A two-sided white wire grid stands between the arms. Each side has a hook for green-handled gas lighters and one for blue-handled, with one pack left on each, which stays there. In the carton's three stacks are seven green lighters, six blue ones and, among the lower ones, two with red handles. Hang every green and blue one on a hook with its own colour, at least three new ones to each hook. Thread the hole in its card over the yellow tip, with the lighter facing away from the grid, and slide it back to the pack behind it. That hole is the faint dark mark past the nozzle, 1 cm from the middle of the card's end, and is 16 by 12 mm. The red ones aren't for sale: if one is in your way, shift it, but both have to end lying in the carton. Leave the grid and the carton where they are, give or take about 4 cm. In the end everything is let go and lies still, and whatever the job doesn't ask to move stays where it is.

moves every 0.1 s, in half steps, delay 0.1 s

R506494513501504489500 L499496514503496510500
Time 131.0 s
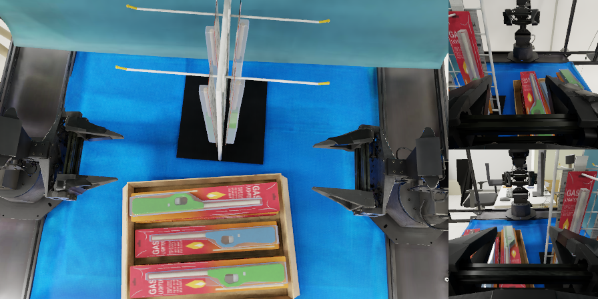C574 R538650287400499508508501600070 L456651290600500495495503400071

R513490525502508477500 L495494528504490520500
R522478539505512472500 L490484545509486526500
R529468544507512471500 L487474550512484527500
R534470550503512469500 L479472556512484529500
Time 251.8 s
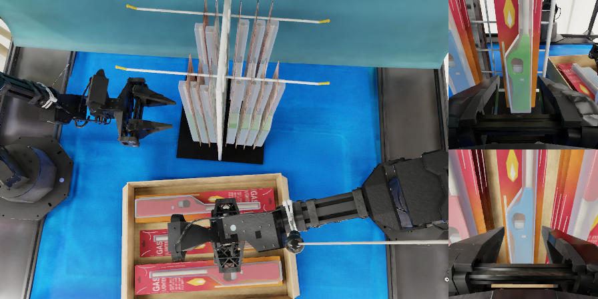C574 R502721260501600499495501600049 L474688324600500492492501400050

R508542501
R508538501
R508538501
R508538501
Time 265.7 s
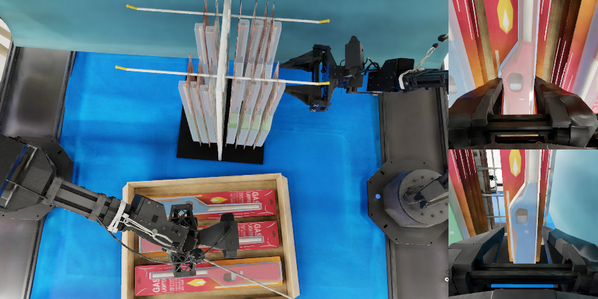C574 R532692350400504507507500600050 L481726257501600500505500400036

L498514494
L498514494
L498508494
L499502496
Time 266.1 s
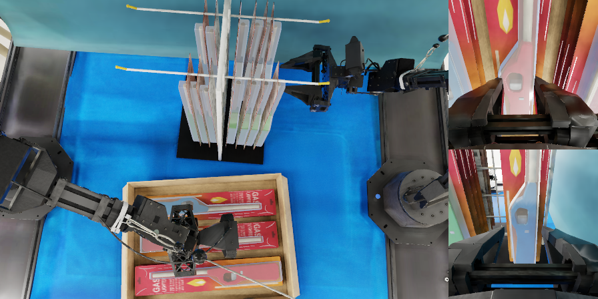C574 R533692350400504507507500600050 L481728257501600500505500400036

L499500493
L499502496
L499502496
L499502496
L499500496
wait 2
L499498496
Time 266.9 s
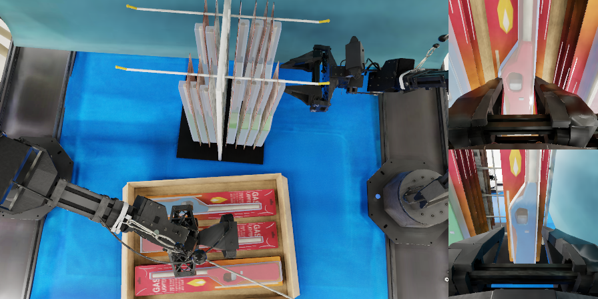C574 R533692350400504507507500600050 L481729256502600500505500400036

hold
hold
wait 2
L501500502501500502515
L501498502500500500515
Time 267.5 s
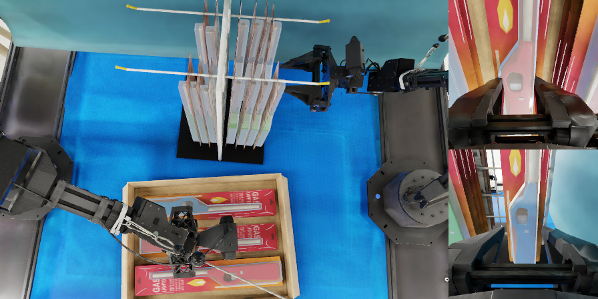C574 R533692350400504507507500600050 L481729256501600500504500400036

L501500502500500500513
hold
hold
hold
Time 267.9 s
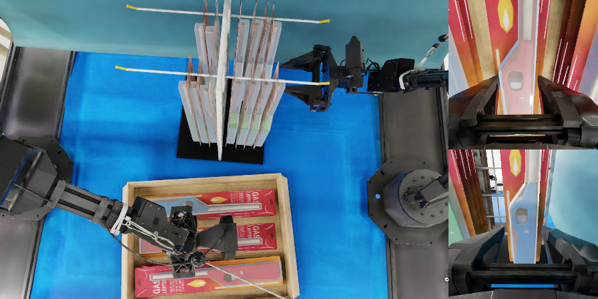C574 R533692350400504507507500600050 L481729256501600500504500400049

hold
L502468499
L502438499
L506404498
L510382497
L509376498
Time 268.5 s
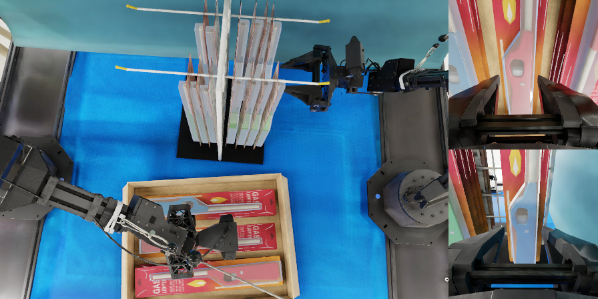C574 R533692350400504507507500600050 L480720256499600501504501400049

L508374501
L507376515
L506380532
L506422560499500498500
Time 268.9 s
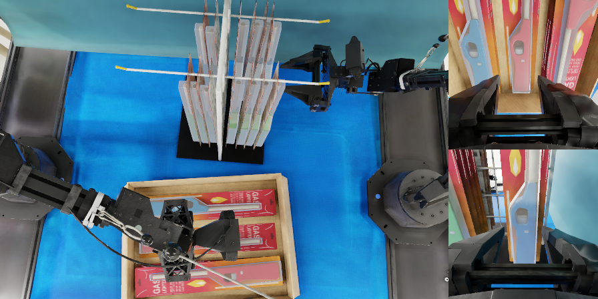C574 R533692350400504507507500600050 L480701257499600501504501400049

L506462579
L507486570
L501516557
L498534541
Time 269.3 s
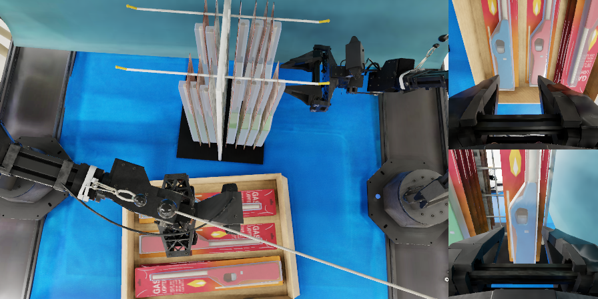C574 R533692350400504507507500600050 L481696268499600501504501400049

L497540537
L497530528
L497530518
L496532511
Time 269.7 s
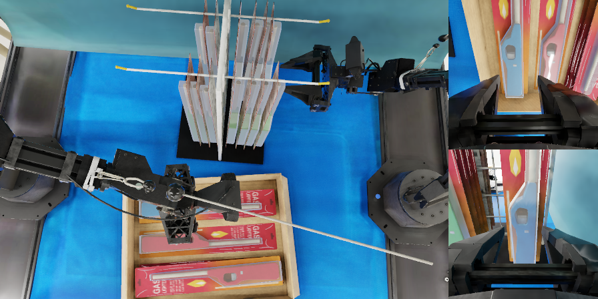C574 R533692350400504507507500600050 L481701273500600501504501400049

L496532511
L496532511
L498526510
L496524508
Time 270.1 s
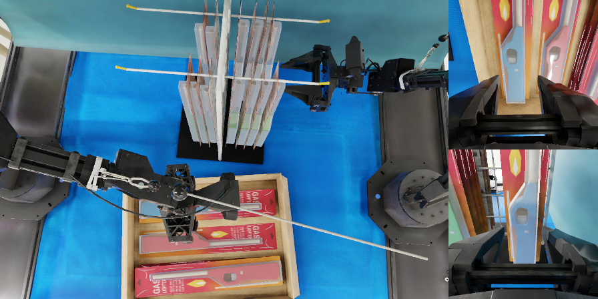C574 R533692350400504507507500600050 L481705274501600500504500400049

L495524507
L496526508
L496522508
L496516508
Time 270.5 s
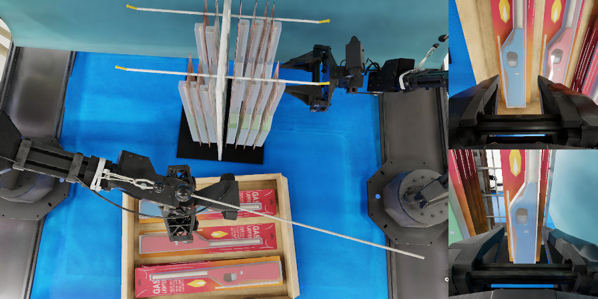C574 R533692350400504507507500600050 L481708274501600500504500400049

L495512507
L495510507
L495508507
L497508505
L497508505
L497506505
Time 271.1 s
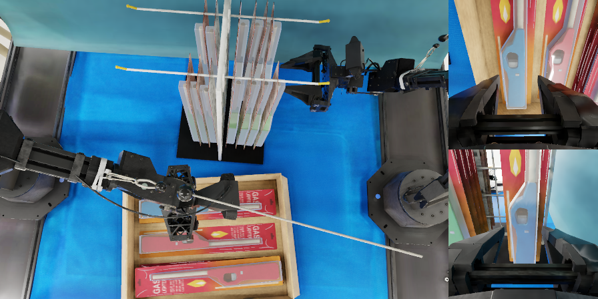C574 R533692350400504507507500600050 L481709275500600501504501400049

L498502504
hold
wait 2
L498524504
L497542505500500503500
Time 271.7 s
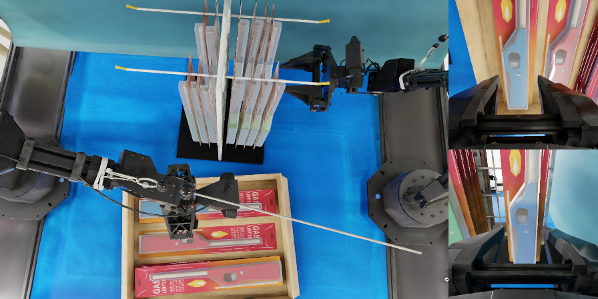C574 R533692350400504507507500600050 L481710275500600501504501400049

L498544504
L500538503
L501532502
L500528500
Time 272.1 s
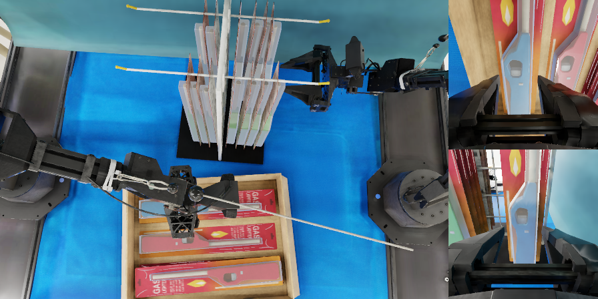C574 R533692350400504507507500600050 L481717276499600501504501400049

L500524500
L500520500
L500518500
L500514500
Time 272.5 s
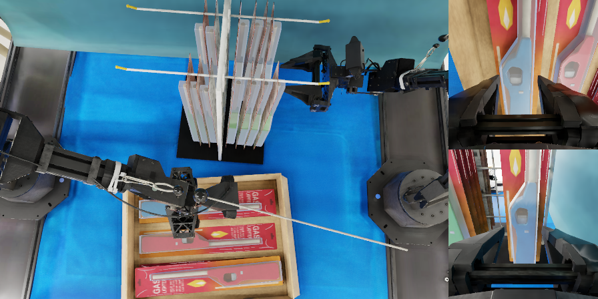C574 R533692350400504507507500600050 L481721276499600501504501400049

L498514501
L500514500
L500510500
L500506500
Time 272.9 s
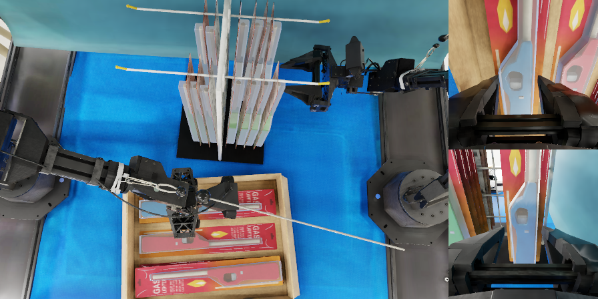C574 R533692350400504507507500600050 L481724276499600501504501400049

hold
hold
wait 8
L500498500500500500460
L500498500499500498460
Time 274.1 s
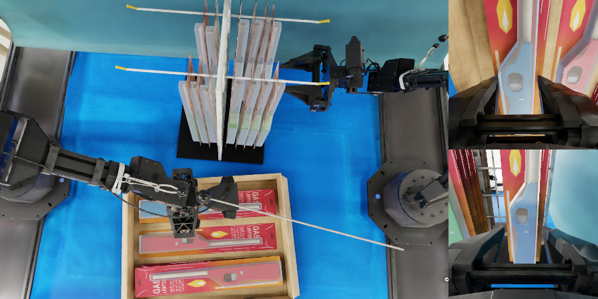C574 R533692350400504507507500600050 L481724276499600501504501400043

L499498498500500500465
L500500500500500500465
L501500502500500500465
R495502475496492493500
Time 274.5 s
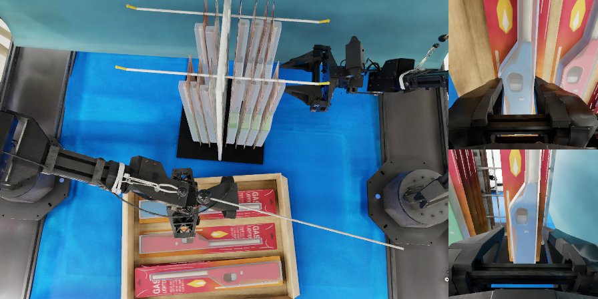C574 R533692350400504507507500600050 L481724276499600500504501400036

R492506450492484484500
R488508427489478475500 L498470501
R487512412490474469500 L500442500
R490510435495482478500 L503446500
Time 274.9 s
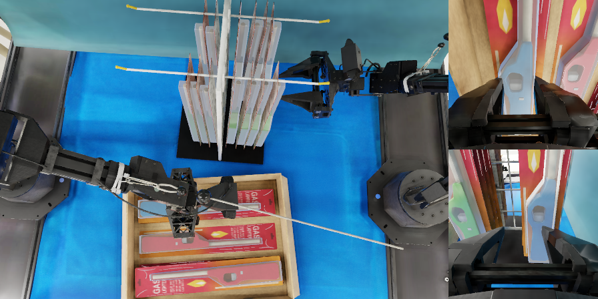C574 R532693342401514498499505600050 L479723277497600501504501400036

R493510438496484480500 L510428499496502493490
R494512434494482477500 L511414501495502491490
R493510433493482480500 L511412504495502491490
R494512427494480477500 L497422515488508489490
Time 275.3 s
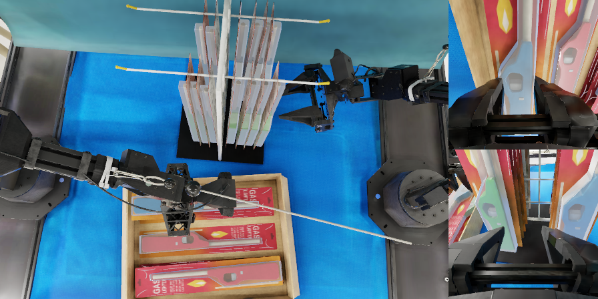C574 R530694331405527487489509599050 L478714277496600500503500400036

R493514420494480474500 L482432525478514487490
R493512430496482477500 L478448526480512488490
R495510429496482477500 L467462533478512487490
R495512423495480473500 L459468535477516485490
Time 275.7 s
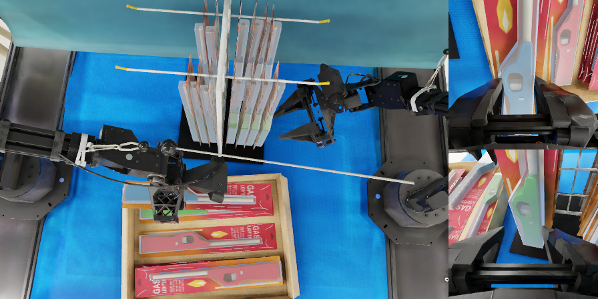C574 R529696319411539476480515597050 L475704281501599489494490401036

R495512429496482477500 L463472531480512485490
R494510427498482476500 L460476536482510484490
R493510423497482471500 L454482539480512483490
R492506431499484477500 L457484536483510483490
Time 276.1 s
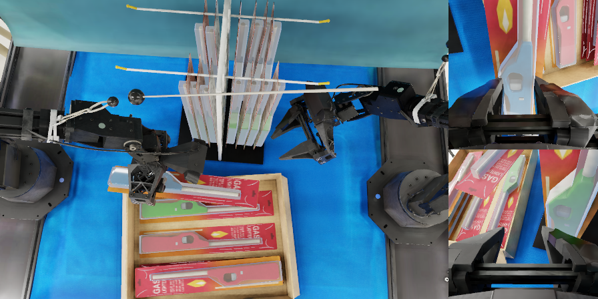C574 R529697306421551465473522594050 L466700287507597477482479404036

R486504431501484476500 L456490537483508483490
R481500430501484473500 L451492538483512480490
R481498437502484477500 L460494533486508483490
R476496437504484476500 L459496535486508483490
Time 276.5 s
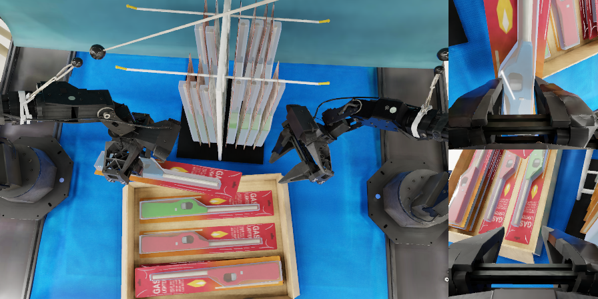C574 R527699292435562457469530590050 L458698295516593468471473408036

R470492436504486473500 L456498534485512479490
R469492445505488481500 L463498531486508483490
R465492443506488479500 L464500532487506482490
R460492442507492474500 L464502535486508477490
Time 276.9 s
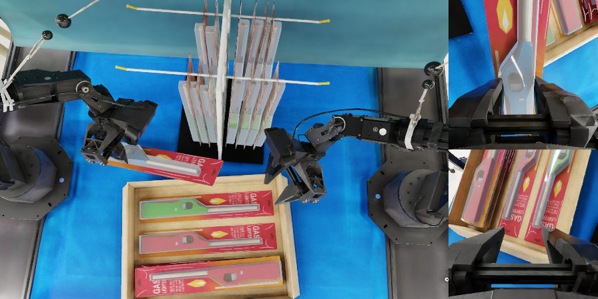C574 R524698281449572453467535588050 L450698301524589460461471413036

R463494450506492479500 L470502530489504481490
R462494446509492479500 L473502533489502478490
R455494444511496475500 L470504533488506473490
R460494450510494481500 L476502531488502476490
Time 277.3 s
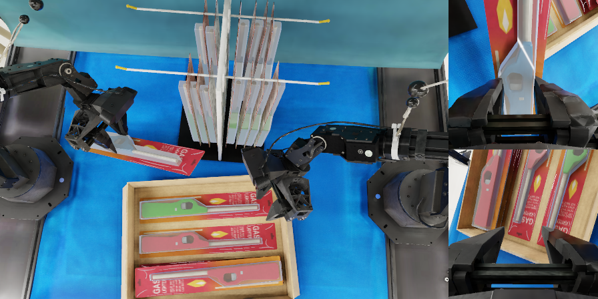C574 R519697272462580454471537588050 L443698308533583455452474416036

R459494445513494481500 L480502532487496475490
R453494440518498477500 L481502534486496470490
R456494448516498482500 L484502531488494476490
R458498441519498482500 L488498536488490473490
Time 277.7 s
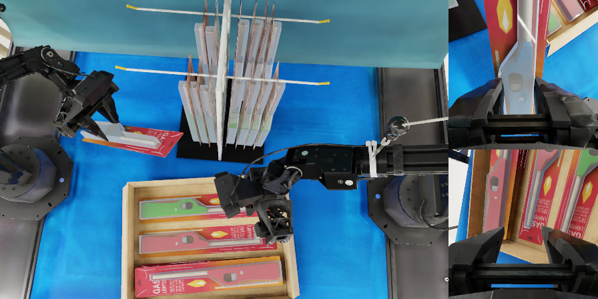C574 R514697262476588460476535591050 L439698315546575453447480417036

R456498438523502478500 L490498537487488469490
R462498451520502486500 L493498529487488475490
R467500445523502486500 L497496534487482475490
R465504443528506484500 L499494540486480470490
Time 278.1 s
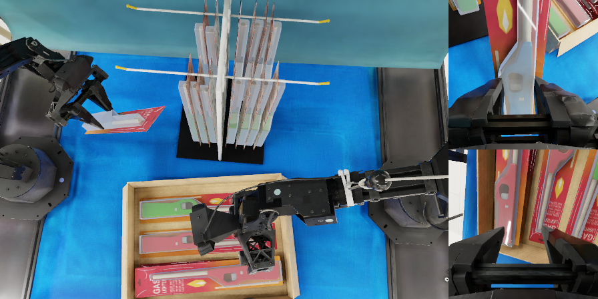C574 R509697253489595471483527595050 L436697322560565454450486415036

R469510438533508483500 L500490552485474466490
R475516432534508485500 L502486556486472465490
R479536444531508490500 L505484556486470465490
R482554457526508494500 L508482559489470465490
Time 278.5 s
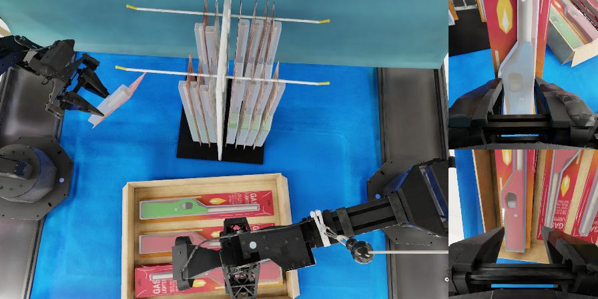C574 R506701244500599490492510599050 L435695331577550460460490409036

R484538474516504500500 L512478561490470464490
R486516486507500502500 L516476562493472464490
R486498493 L521472563496474464490
R486496493 L525468565499474464490
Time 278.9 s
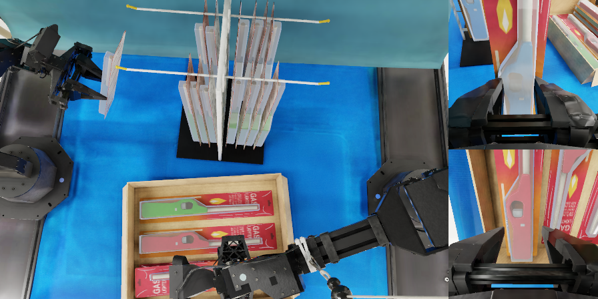C574 R506707240504600499494501600050 L437692341591532473474493404036

R486494496499500506500 L532466560500476466490
R486494496499500506500 L532466557501478467490
R489494496 L525476536502488477490
R493496498 L527480527503492482490
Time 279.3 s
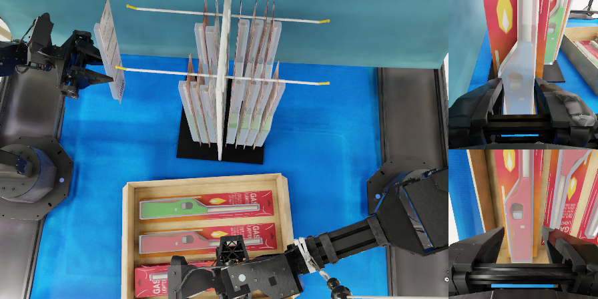C574 R505707240503600499495501600050 L441686351598514488488498401036

L532482526503492485490
L533482524503492485490
L525486518501496489490
L523494512501498494490
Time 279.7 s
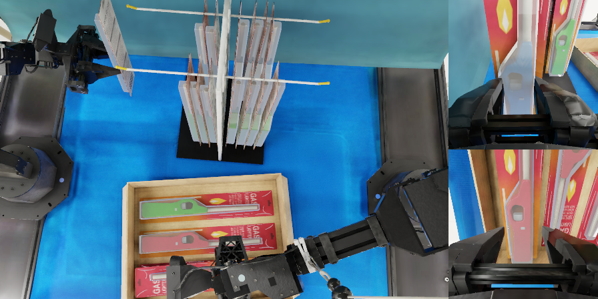C574 R504707240502600499495501600050 L445684355599508493492501400036

L521500509
L522502505
L522502505500500500490
L522502505
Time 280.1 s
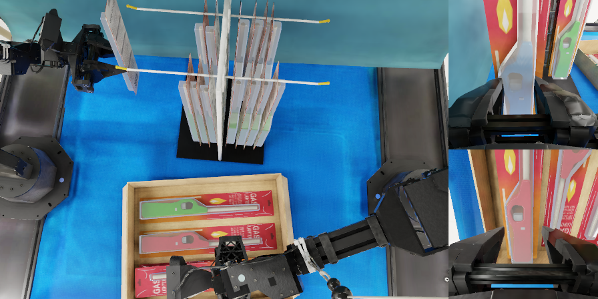C574 R504707240502600499495501600050 L448685355599508493493501400036

L522502505
L517500504502502499490
L511498504
L507498505
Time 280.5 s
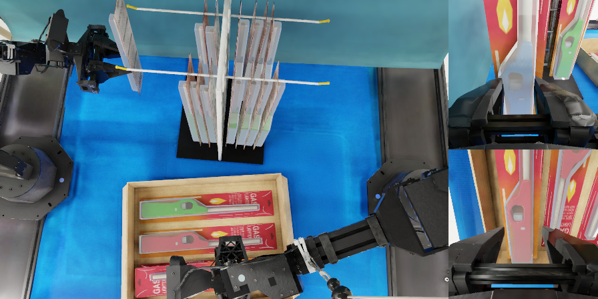C574 R504707240502600499495501600050 L450686355599510493493502400036

L505498503
L505496503
L505496503
L506496501
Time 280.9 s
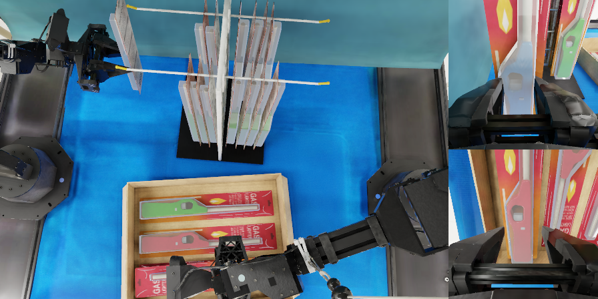C574 R504707240502600499495501600050 L450686356599510493493502400036

L503496500
hold
hold
hold
